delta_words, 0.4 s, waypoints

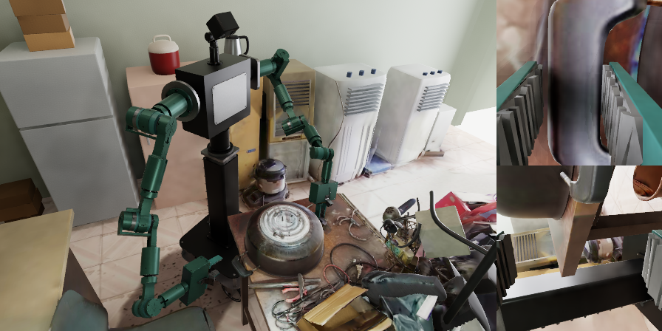R -123 984 743, 59 30 75, -19 95 -23, 63. L 337 991 1029, -10 92 -38, -77 -32 -56, 29. Base. Camera 1015, 0 56 83, 100 0 0

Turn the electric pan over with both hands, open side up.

R right 0 tipaway 0 L left 7 up 7 away 18 tipaway 0 close 29 B500500499
